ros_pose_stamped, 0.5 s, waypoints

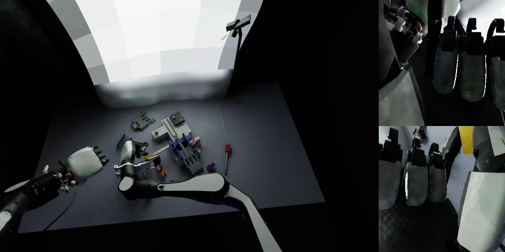R 447 157 64, -2 -2 -100, -91 -42 2, 16, tips 51 94 63, 57 55 70, 21 75 0, 32 74 -16, 44 72 -32. L 376 336 195, -11 -15 -98, 62 -78 5, 51, tips 36 -112 69, 39 -38 77, 15 -76 5, 30 -74 -7, 46 -73 -20. Camera 135 9 953, 45 -5 -89, -11 -99 0
right_pose: {position: {x: 0.4468, y: 0.1568, z: 0.0644}, orientation: {x: 0.844, y: -0.537, z: 0.000, w: 0.015}}
right_gripper: {position: 0.0163}
right_thumb: {thumb_x: 0.0515, thumb_y: 0.0940, thumb_z: 0.0634}
right_index: {index_x: 0.0565, index_y: 0.0546, index_z: 0.0695}
right_middle: {middle_x: 0.0209, middle_y: 0.0752, middle_z: 0.0001}
right_ring: {ring_x: 0.0320, ring_y: 0.0740, ring_z: -0.0158}
right_little: {little_x: 0.0439, little_y: 0.0723, little_z: -0.0323}
left_pose: {position: {x: 0.3765, y: 0.3359, z: 0.1948}, orientation: {x: 0.941, y: 0.326, z: -0.079, w: 0.052}}
left_gripper: {position: 0.0511}
left_thumb: {thumb_x: 0.0361, thumb_y: -0.1120, thumb_z: 0.0690}
left_index: {index_x: 0.0394, index_y: -0.0385, index_z: 0.0771}
left_middle: {middle_x: 0.0155, middle_y: -0.0756, middle_z: 0.0048}
left_ring: {ring_x: 0.0305, ring_y: -0.0744, ring_z: -0.0071}
left_little: {little_x: 0.0458, little_y: -0.0729, little_z: -0.0197}

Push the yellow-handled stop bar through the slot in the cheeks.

right_pose: {position: {x: 0.4493, y: 0.1534, z: 0.0623}, orientation: {x: 0.844, y: -0.536, z: 0.002, w: 0.017}}
right_gripper: {position: 0.0000}
right_index: {index_x: 0.0565, index_y: 0.0547, index_z: 0.0695}
left_pose: {position: {x: 0.3765, y: 0.3362, z: 0.1948}, orientation: {x: 0.941, y: 0.326, z: -0.078, w: 0.051}}
left_gripper: {position: 0.0566}
left_thumb: {thumb_x: 0.0362, thumb_y: -0.1113, thumb_z: 0.0690}
left_index: {index_x: 0.0395, index_y: -0.0393, index_z: 0.0769}
